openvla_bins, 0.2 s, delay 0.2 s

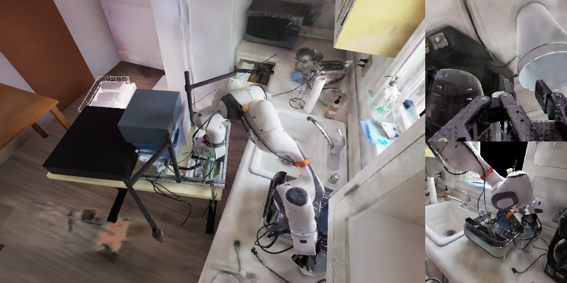R 370 469 801, 30 87 40, 85 -43 30, 34. Camera 1097, 0 -62 -79

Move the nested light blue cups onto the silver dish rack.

128 128 128 127 128 128 97
